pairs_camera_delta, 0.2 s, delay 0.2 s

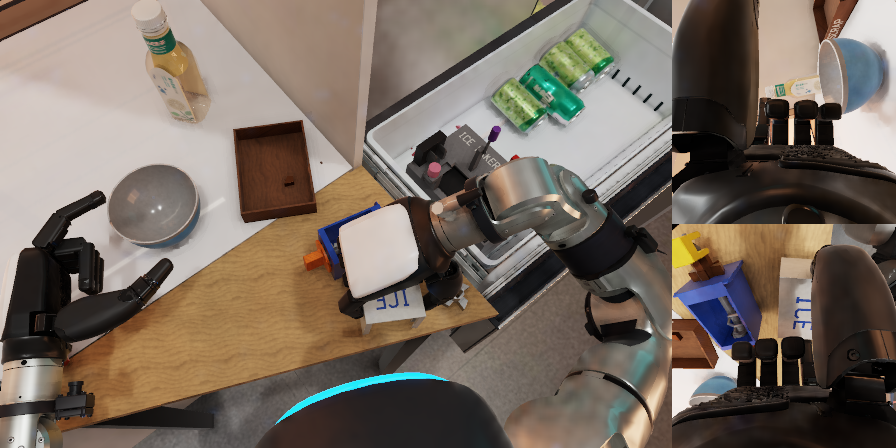R 66 99 558, 6 81 58, -99 11 -6, 72, tips -67 55 190, -70 145 196, -56 85 122, -74 95 117, -93 101 109. L -236 13 507, 68 -72 14, 74 66 -15, 97, tips -25 -37 201, -26 -152 207, -29 -83 134, -49 -88 131, -70 -93 128. Camera 630, 0 -41 -91

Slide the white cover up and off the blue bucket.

R: position x=-1 y=+5 z=+15 rotation rx=+0.2 ry=+0.3 rz=+0.0 grip=-16 thumb thumb_x=+0 thumb_y=-1 thumb_z=+0 index index_x=+0 index_y=+0 index_z=+0 | L: position x=+0 y=+0 z=+0
